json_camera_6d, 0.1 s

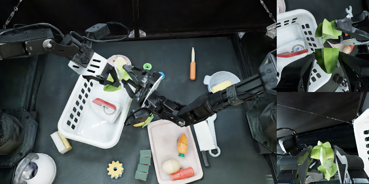R -43 -59 681, -80 -58 14, -25 53 81, 41. L -78 -27 661, 58 37 72, 70 22 -68, 41. Camera 791, -2 -44 -90
{"right": {"position": [-0.043, -0.059, 0.681], "rotation": [0.546, -0.611, 0.574, -0.250, 0.534, 0.807], "gripper": 0.041}, "left": {"position": [-0.078, -0.027, 0.661], "rotation": [0.412, -0.902, 0.133, 0.701, 0.220, -0.678], "gripper": 0.041}}

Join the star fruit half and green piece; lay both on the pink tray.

{"right": {"position": [-0.045, -0.052, 0.681], "rotation": [0.536, -0.623, 0.569, -0.240, 0.534, 0.811], "gripper": 0.030}, "left": {"position": [-0.076, -0.032, 0.658], "rotation": [0.404, -0.906, 0.124, 0.699, 0.218, -0.681], "gripper": 0.030}}
